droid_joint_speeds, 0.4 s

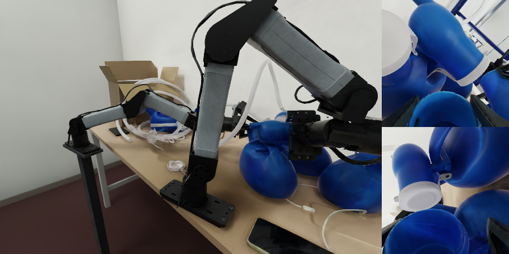R joints -64 97 61 -61 -68 -9, 256 -487 150, 81 44 -38, -32 -20 -93, 85. L joints -61 164 139 23 16 -43, 330 -372 133, 23 -97 -4, -70 -20 69, 51. Camera -312 -514 333, 78 54 -30, 57 -82 0

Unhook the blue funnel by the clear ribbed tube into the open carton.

[0.02, -0.01, -0.01, -0.02, -0.01, -0.02, 0.56, 0.00, 0.01, 0.02, -0.02, 0.01, 0.00, 0.89]
